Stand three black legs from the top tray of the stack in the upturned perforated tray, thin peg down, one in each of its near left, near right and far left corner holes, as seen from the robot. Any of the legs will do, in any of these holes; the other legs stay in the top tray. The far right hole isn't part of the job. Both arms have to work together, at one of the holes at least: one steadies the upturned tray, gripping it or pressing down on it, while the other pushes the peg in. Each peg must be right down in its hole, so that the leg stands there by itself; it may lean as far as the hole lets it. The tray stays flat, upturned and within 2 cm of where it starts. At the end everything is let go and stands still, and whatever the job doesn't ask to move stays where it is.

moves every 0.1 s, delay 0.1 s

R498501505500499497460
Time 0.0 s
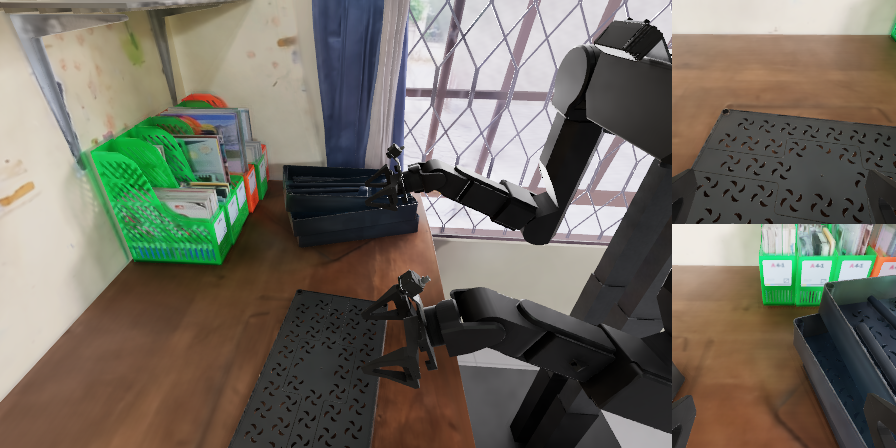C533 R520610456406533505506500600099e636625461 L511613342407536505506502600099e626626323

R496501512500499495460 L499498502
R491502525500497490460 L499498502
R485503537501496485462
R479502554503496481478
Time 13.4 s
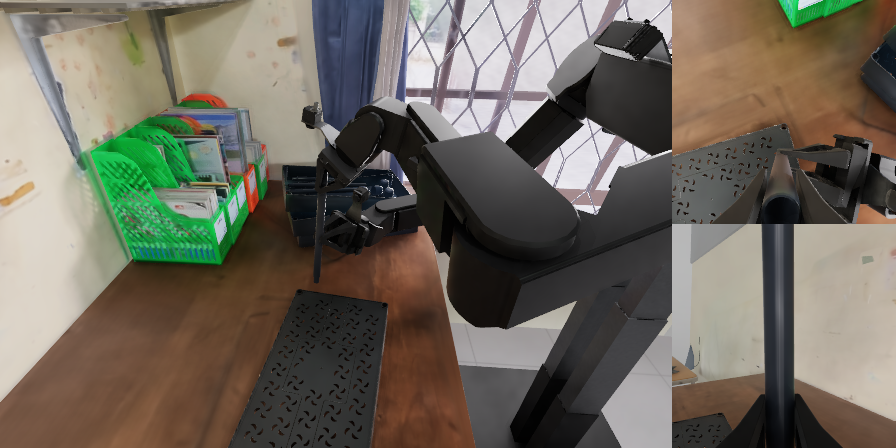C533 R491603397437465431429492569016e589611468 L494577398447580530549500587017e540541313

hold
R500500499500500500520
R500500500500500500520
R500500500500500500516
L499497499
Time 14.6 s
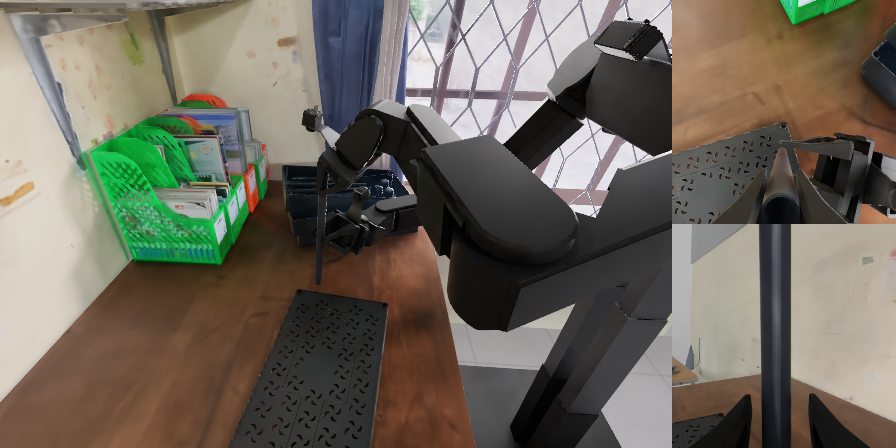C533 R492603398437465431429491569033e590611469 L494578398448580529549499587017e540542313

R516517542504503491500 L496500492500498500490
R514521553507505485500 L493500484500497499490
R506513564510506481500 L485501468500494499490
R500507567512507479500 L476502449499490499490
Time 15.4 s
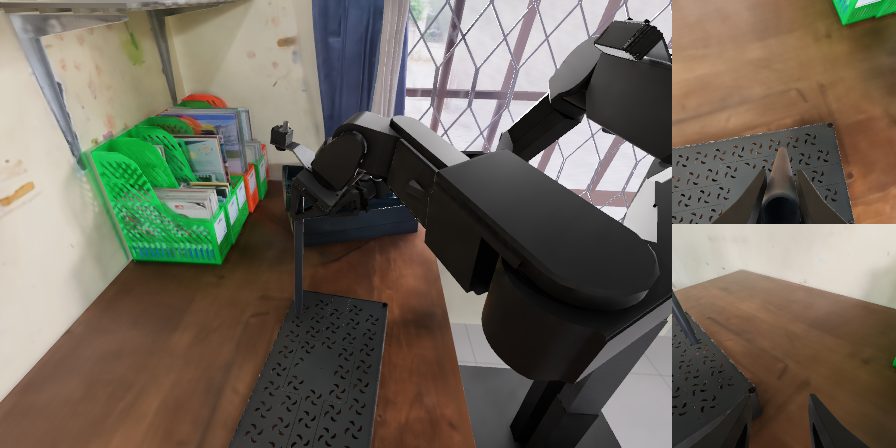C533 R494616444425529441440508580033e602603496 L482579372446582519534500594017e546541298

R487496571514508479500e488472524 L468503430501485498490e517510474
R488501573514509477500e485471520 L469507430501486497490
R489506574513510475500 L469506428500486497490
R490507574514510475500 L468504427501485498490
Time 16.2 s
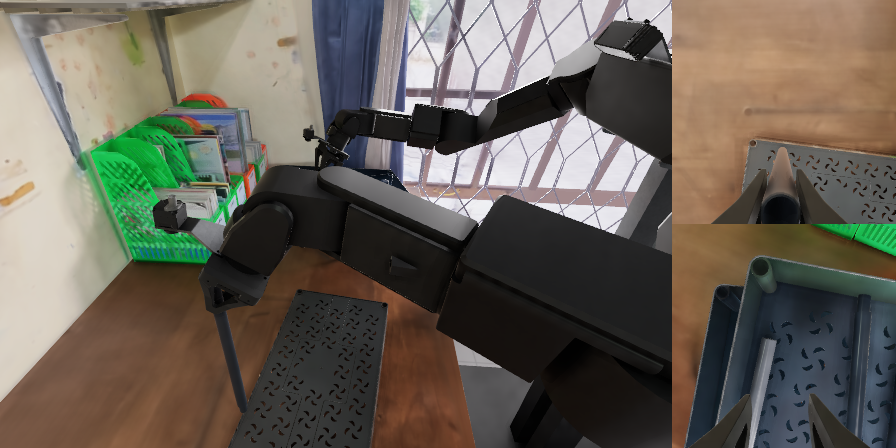C533 R486616499458588480464503593033e585576508 L461582327445584503506501600017e553542287

R499512542507506484500 L496510478502496499490
R501512525503505488500 L501516483501497498490
R502512510502502493500 L502510488
R502509503501502496500 L501505489
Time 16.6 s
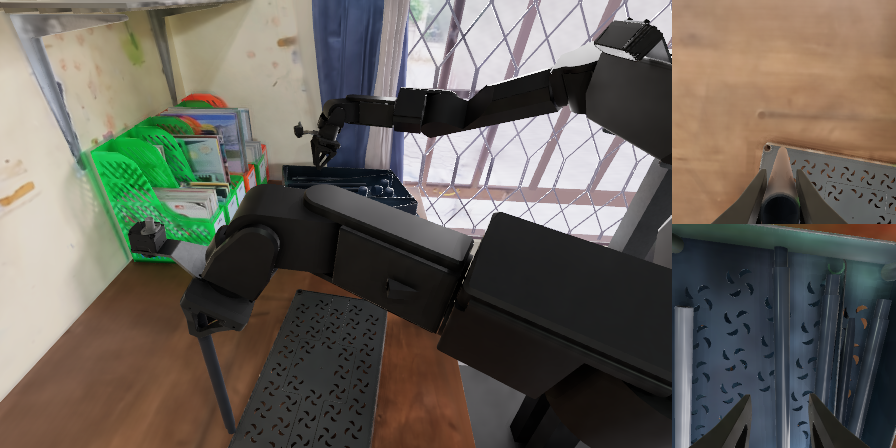C533 R485617512471595489470502596033e577566507 L460585323446584502504500600017e554544286

R503506500 L501503491
R502505499 L501503491
R502505499 L501503491
R502505499 L501502492
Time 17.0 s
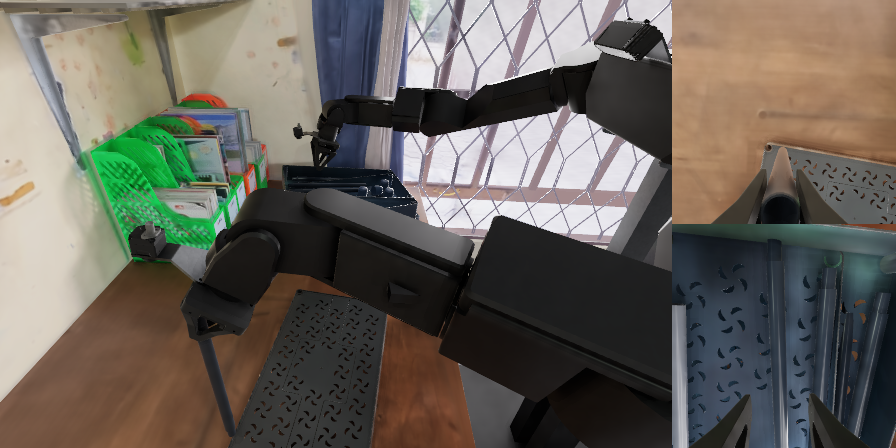C533 R485618512471595490471502596033e576565506 L460585323446584502504500600017e554544286

R502505499 L501502492
R502504499 L501502491
R501502499 L500501492
L500501496
hold
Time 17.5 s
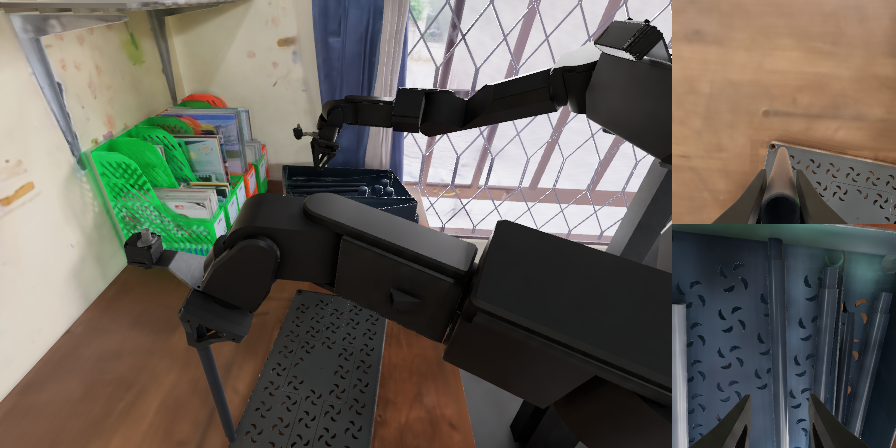C533 R485618512472595490471502596033e576566506 L460586321446584502503500600017e555545285

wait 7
R504505501 L500501500
R507508502
R514515503 L500503497
R518517505500499501500 L499504495
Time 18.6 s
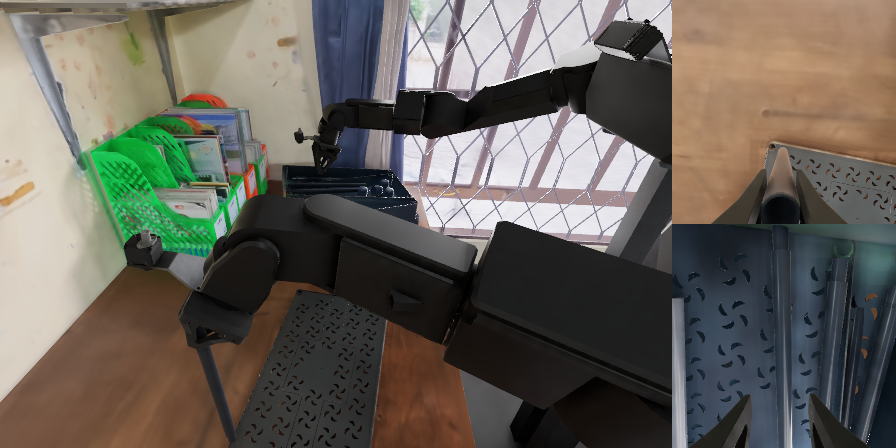C533 R487622511473596490470502595033e577567506 L460586321446584502503500600017e555545285

R520521508 L500507492
R517521508 L500508489
R507516503 L500508489
R501512502500500501500 L499507490
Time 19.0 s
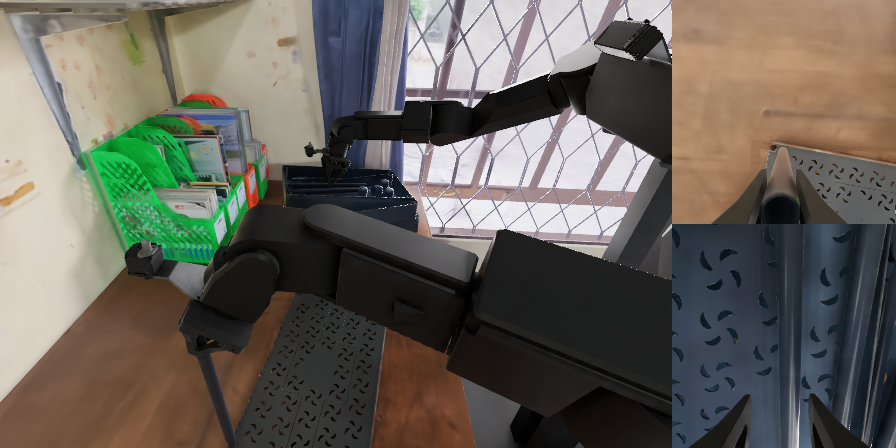C533 R495633512474596490469501595033e583573508 L460589319446584502504500600017e556546285

R498505504 L499505493
R498503503 L500503494
R497500500 L500501496
R497498500 L500500496
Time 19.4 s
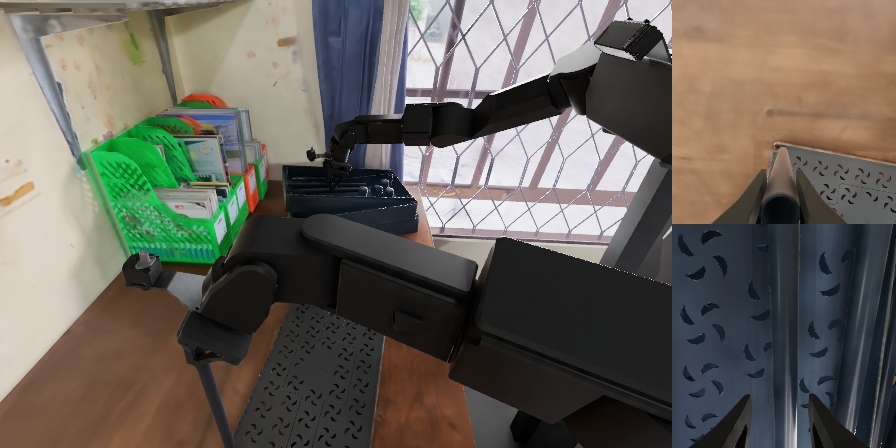C533 R495636513474596491470501595033e583574508 L460590318446584502503499600017e556546284

R497496501 L499500497
R497496502 L499500497
R497495502 L500500497
R497495502
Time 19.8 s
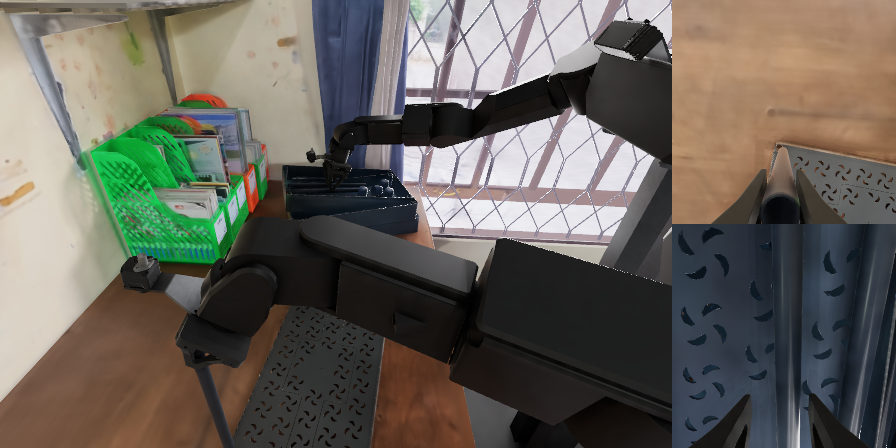C533 R495636513474596491470501595033e583574508 L460590317446584502503500600017e556546284

R497495501
R497495501
R498496501
R498498500
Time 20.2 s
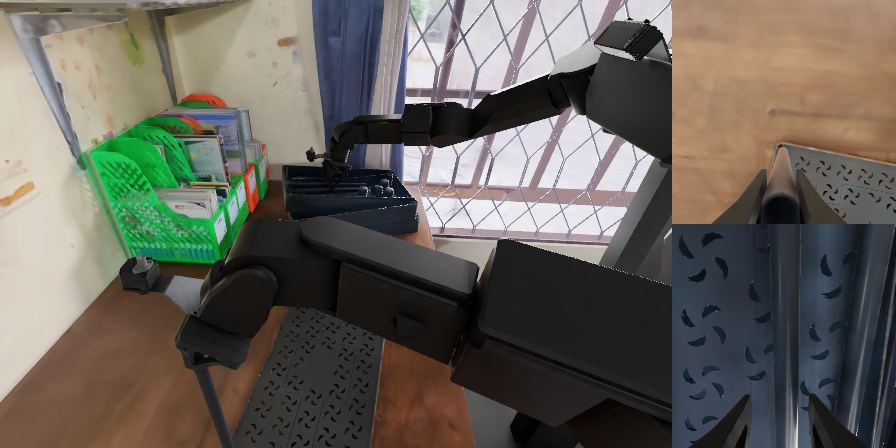C533 R495636513474596491470501595033e583573508 L460590317446584502503500600017e556546284

R499499501
hold
hold
hold
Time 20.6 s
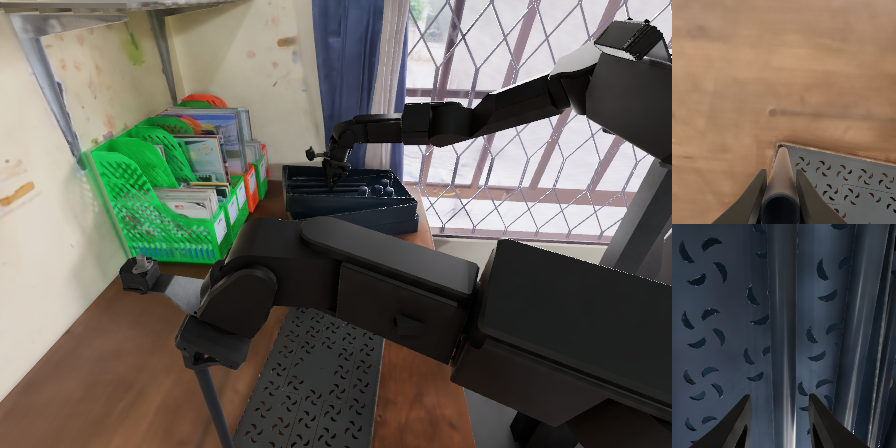C533 R495635513473596491470501595033e582573507 L460590317446584502503500600017e556546284

hold
L499501500
R499500499 L498502499
R498503499 L497502499
R496506499 L496503498
R496510497 L497504500
R496512497 L499505502
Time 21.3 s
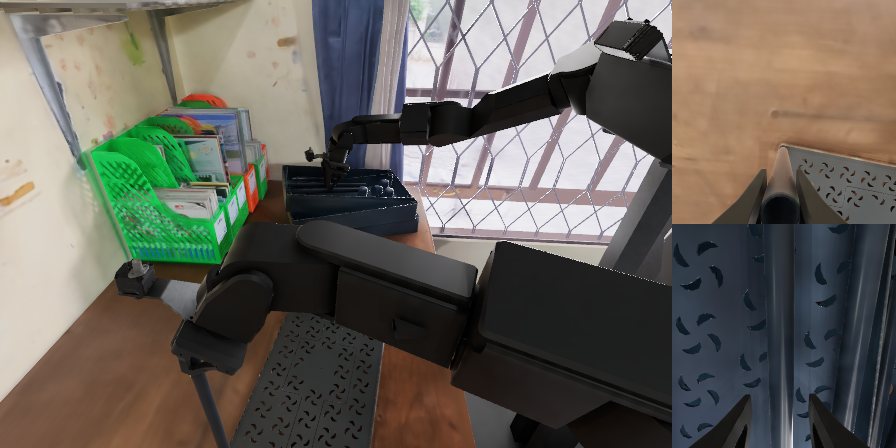C533 R493637513472596491470500595033e581572506 L459590315446584501502500600017e556546284

R498512498 L500506503
R499510499 L501507503
R500506500 L500507503
R500503500 L500507503
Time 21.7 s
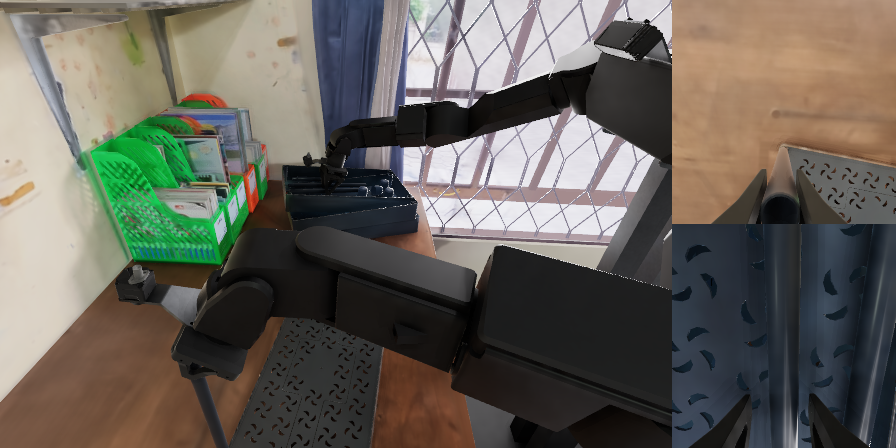C533 R492640512473596491470501595033e578572505 L459592315446584501502500600017e556547284

L500508503
L500509503
R500501498500500500467 L500507503
R500501498500500500467 L500505503
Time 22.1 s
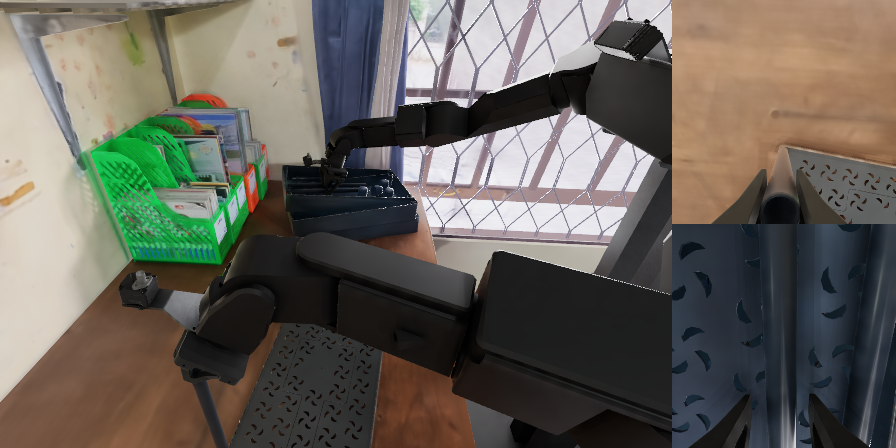C533 R492641513473596491470501595019e578572504 L459594315446584502502500600017e556548284

R500501498500499500482 L499503503
R501502499500500500486 L499503503
R500501499500500500486 L500503502
R501501499500500500486 L500502501
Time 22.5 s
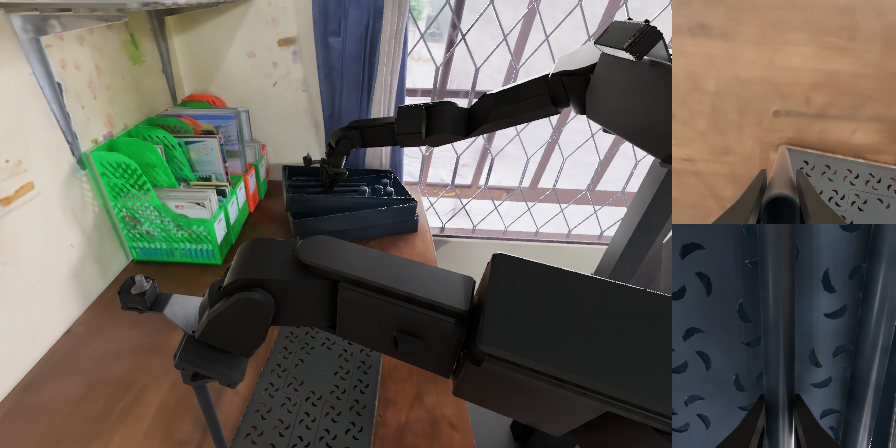C533 R492641513473596491470501595015e578572504 L459594314446584501502500600017e556548284

hold
hold
hold
hold
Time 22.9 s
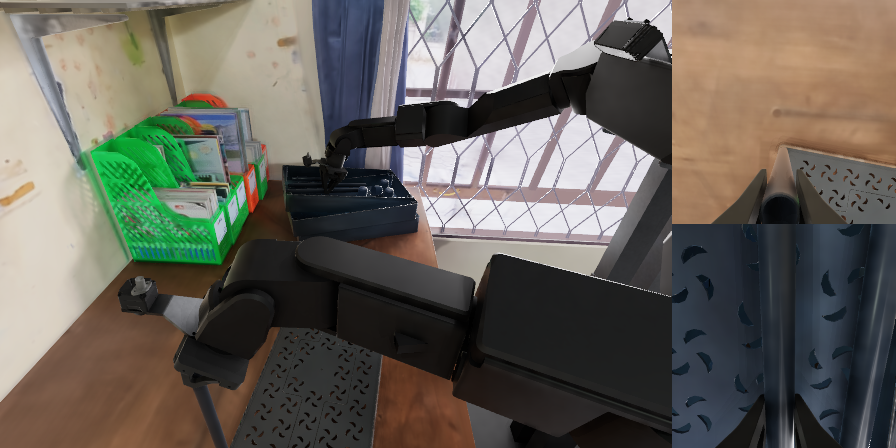C533 R492640513473596491470500595015e578572504 L459594314446584501502500600017e556548284

hold
hold
hold
hold
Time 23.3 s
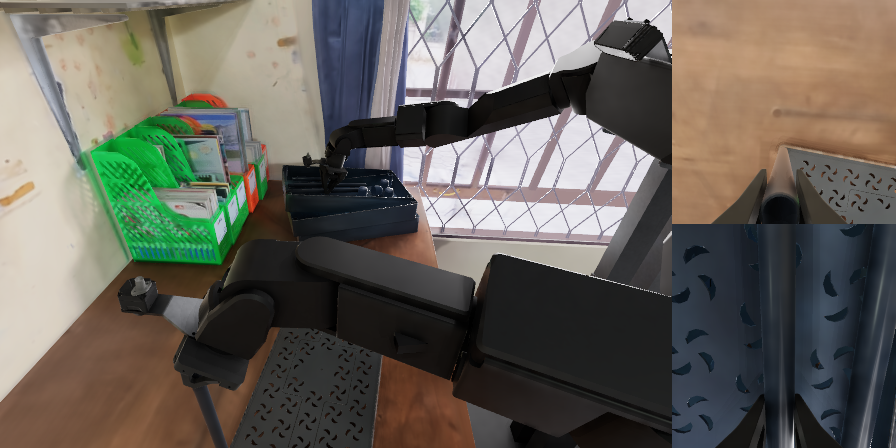C533 R492640512473596491470500595015e578572505 L459594314446584501502500600017e556548284

hold
R502496502 L500501501
R503490502 L500502501
R504475501 L500505501
R506462506 L500507501
R507450507 L500508501
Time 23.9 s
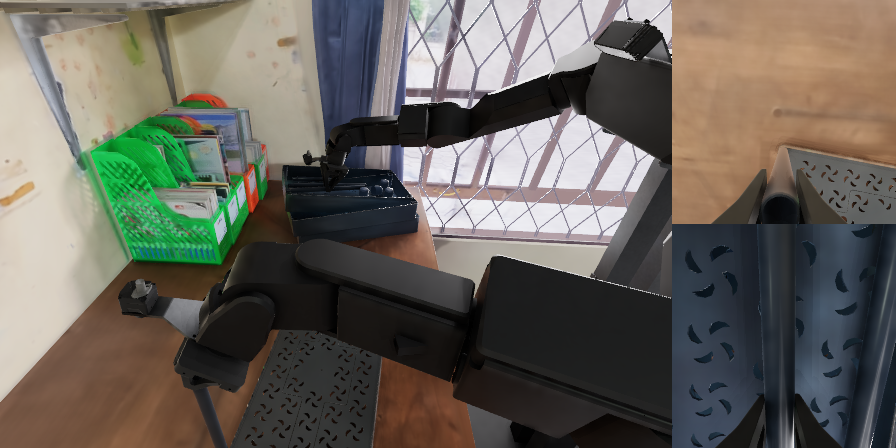C533 R494634512475596491470501595015e581573507 L459596314446584501502500600017e556548284

R507444503499500502490 L500507502
R504450488495502502490 L500505503
R501459476492505501490 L500505503
R500476456488508499490 L500505503500501500531
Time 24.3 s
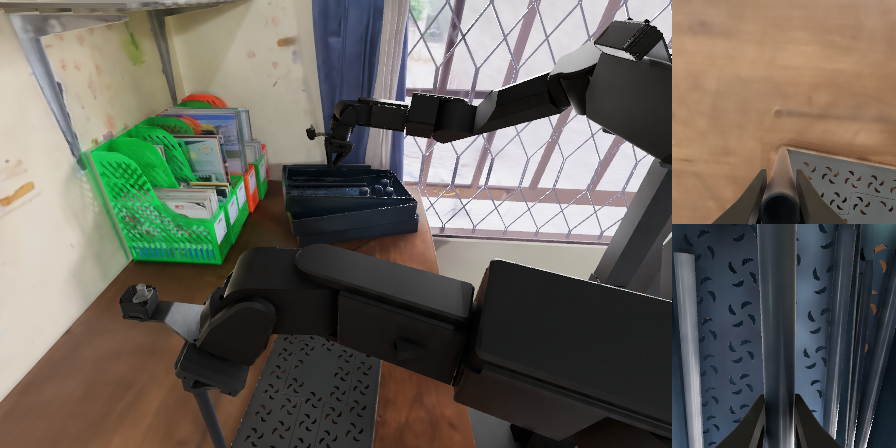C533 R497615509476596487476507597016e587573511 L459596314446584501502500600017e557549284

R497486442484510498490e500510494 L500505503500500500531
R495493427482510498490e495512490 L503502503500500499525
R497495430485510497490 L503495505500501500506
R498496425482510497490 L509482504
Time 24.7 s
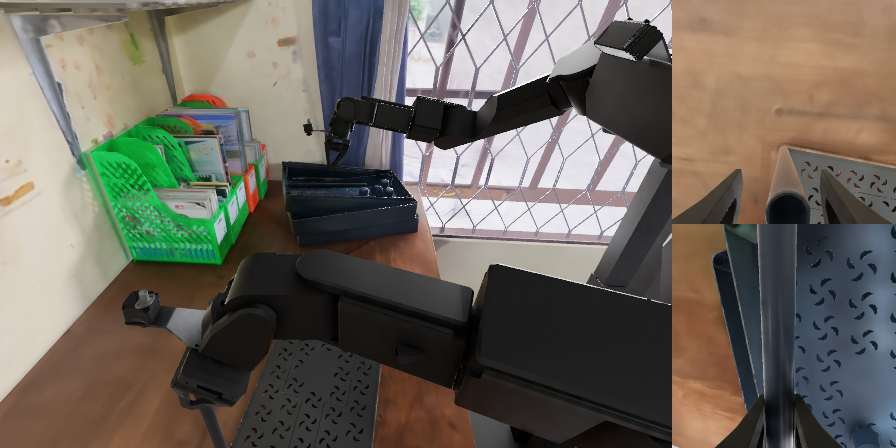C533 R496610490474593472496528596016e587577508 L459598313446584501501500600045e557549284

R498497423480510496490 L515471503
R496492427480511498490e489515479 L523459503500502502500
R496490431481512498490e489511480 L526448493500500503500
R499493435484511496490 L529449504502503509500
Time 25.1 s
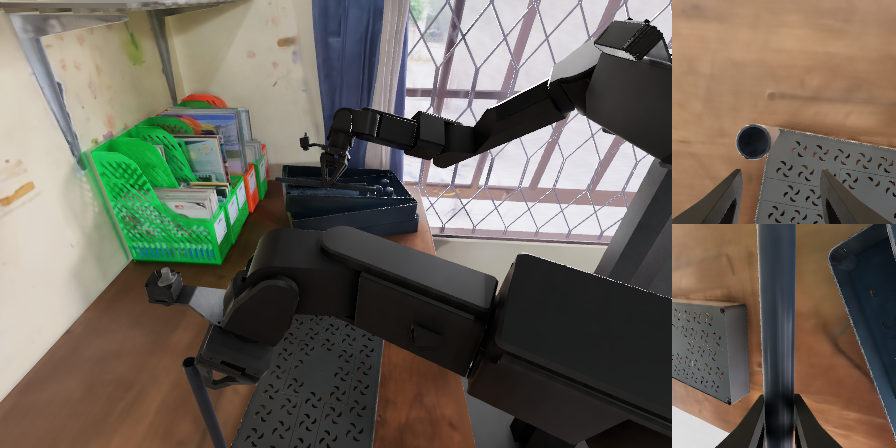C533 R494610461472583452517554583016e582586498 L467592316449586501502500600045e560548280

R498493427481511497490 L532459518503506514500
R498494422479510497490 L540480537505510519500e529518478
R499492427479511497490e491524456 L545498547506512522500e529532482
R497491432480513496490e493524452 L552511555507513522500
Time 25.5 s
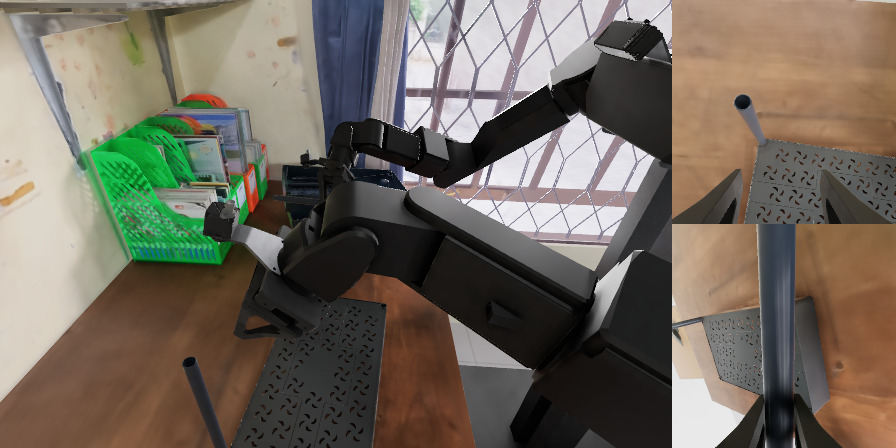C533 R493608430464568436538573557016e578597480 L480579326429569512510494599045e570551272

R498492434482512497490 L551506556507513525500
R498493438482511497490 L551503556507514526500
R500495445484510497490 L552507554508513525500
R498495467489507498490 L551509555508513524500
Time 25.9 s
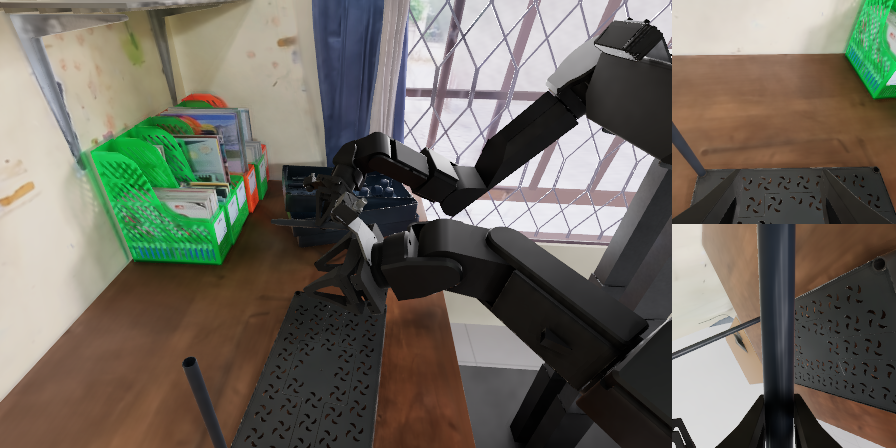C533 R492606405456555429549581532016e577605461 L497582346410534529528493596045e578567271

R499496481493504499490 L550512558508513522500e515549516
R497499496497503499490 L550515564509514521500e512554524
L550518561510514520500
L536516551507511518500
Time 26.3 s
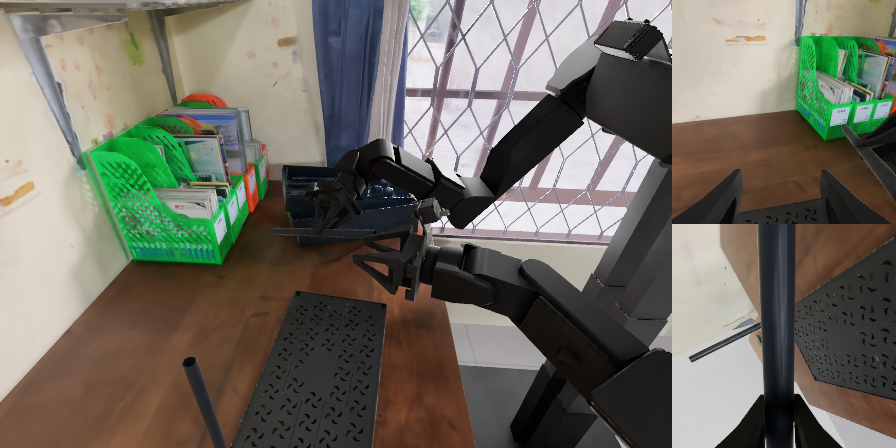C533 R492605400453551427551583525016e578608452 L516584368411495546546498589045e583584277

L521517544505508514500
L501518532503504508500
L491517524501502503500
Re499498506 L488510513
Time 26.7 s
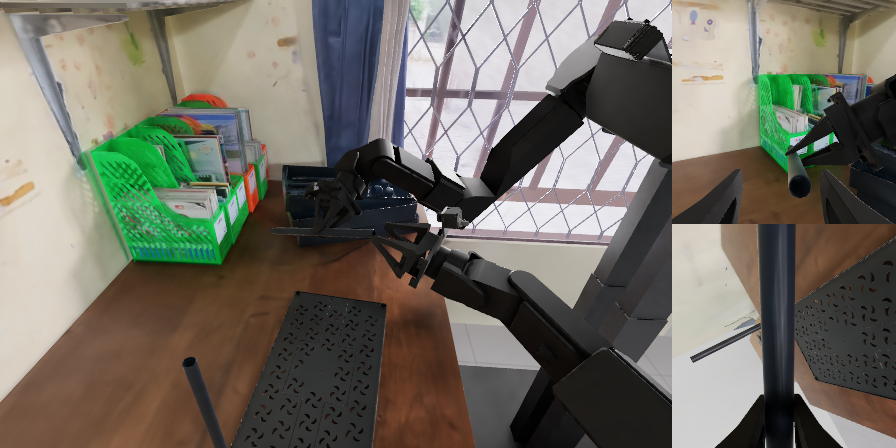C533 R492604400453550427551583525016e578608452 L519590382417480551553500585045e583594286

Re499498508 L490505509e496507510
L495499505e499504505
R499500503 L497496502
L497494500
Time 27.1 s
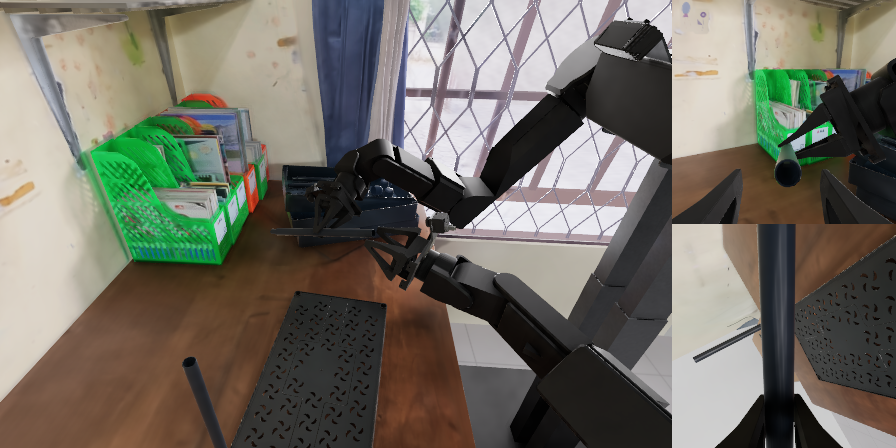C533 R491604400453549427551583523016e578608453 L518593384417481552553500585045e583597289

L498493500
L498494500
L499495501
L499497501
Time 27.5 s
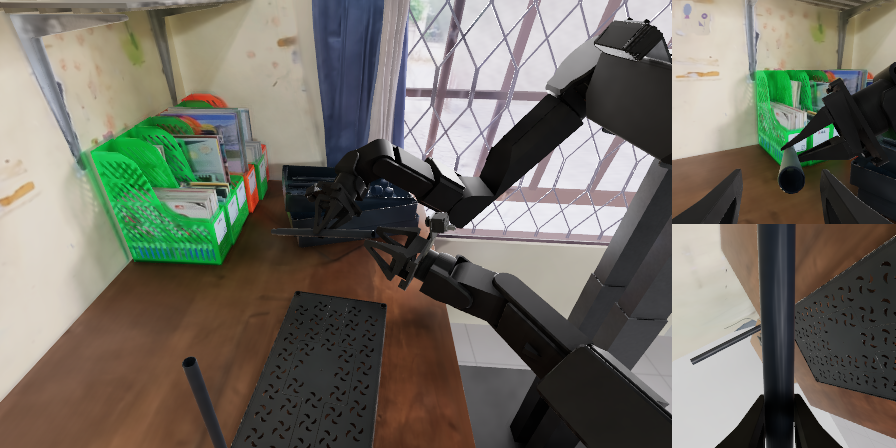C533 R492605400453550427551582524016e578608453 L517593384417480552553500585045e583597289

L500498501
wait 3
L498500501
L497500503
L492503506
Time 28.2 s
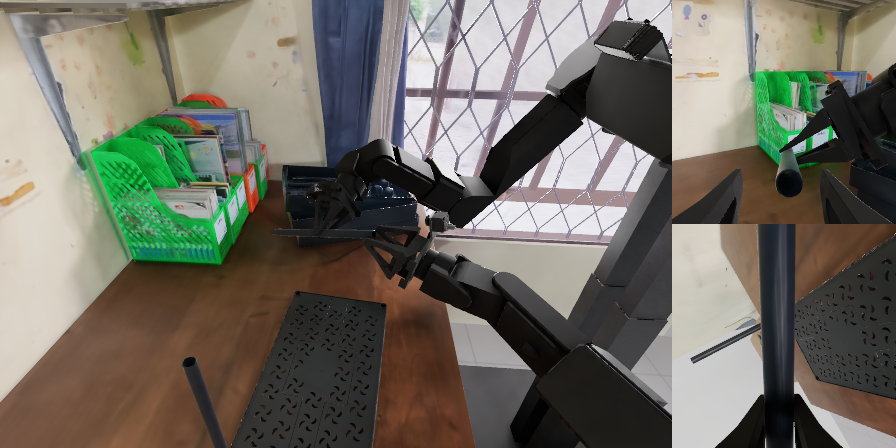C533 R492605400453550427551582524016e578608453 L517593385417480552553500585045e582597290

L488504509
L485505510
L485506510
L487506507
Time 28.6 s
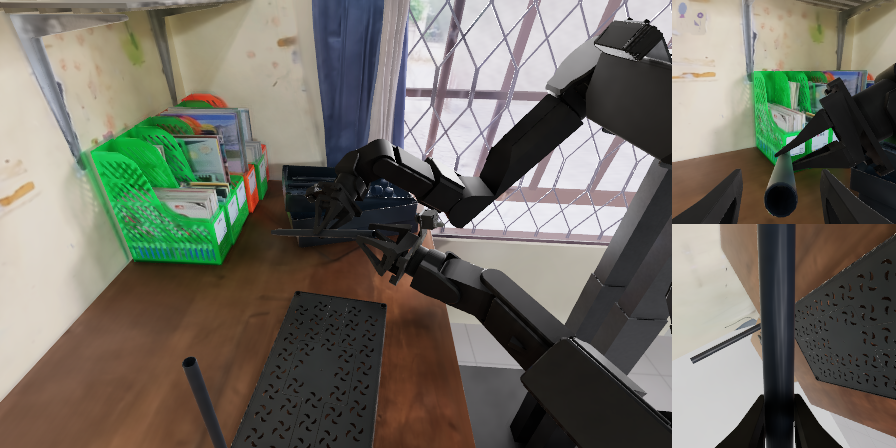C533 R492605400453550427551582524016e578608453 L513594389417479552553501585045e580598294

L490505505
L495503502500500499460
L497502501500500499460
L498501500500500499470
